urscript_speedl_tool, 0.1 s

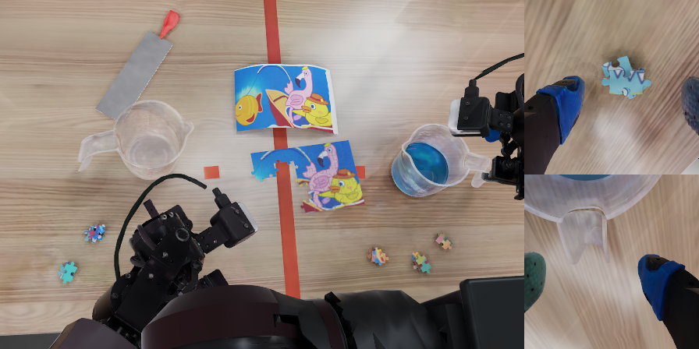R 446 755 302, -1 100 0, 17 0 99, 52. L 47 836 157, 18 98 12, 54 0 -84, 55. Camera 853, 16 93 32, 99 -17 0

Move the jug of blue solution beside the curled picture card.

speedl(in_tool([-0.001, 0.000, 0.026, 0.00, 0.00, 0.00]), a=5) # right
rq_move(112) # right
speedl(in_tool([0.005, -0.010, 0.008, 0.05, -0.01, -0.03]), a=5) # left
rq_move(105) # left
